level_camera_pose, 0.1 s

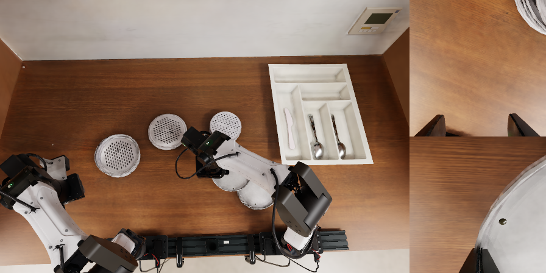R 39 856 199, 2 100 -3, 100 -2 5, 2. L -372 776 117, -4 99 12, 92 -1 39, 41. Camera 931, 2 93 36, 100 -2 0
R510714300502600497600498505002 L407694279496599512592499539041

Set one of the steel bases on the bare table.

R499713305500600499600500504000
